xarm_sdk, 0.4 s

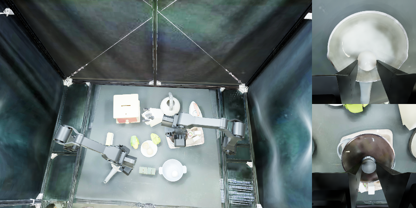R 69 -161 88, 1 0 -100, 100 0 1, 24. L -104 182 27, -9 8 -99, -55 -84 -1, 33. Camera -262 -34 1329, 38 1 -92, 2 -100 0
right.set_servo_cartesian([69.2, -161.0, 88.4, 179.7, 0.3, 90.2])
right.set_gripper_position(235)
left.set_servo_cartesian([-104.0, 181.9, 26.6, -179.1, 6.6, -33.1])
left.set_gripper_position(329)

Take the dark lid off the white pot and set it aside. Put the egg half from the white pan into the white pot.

right.set_servo_cartesian([56.9, -170.0, 132.2, 179.7, 0.2, 90.1])
right.set_gripper_position(169)
left.set_servo_cartesian([-99.3, 174.9, 90.4, -179.2, 6.6, -33.0])
left.set_gripper_position(300)
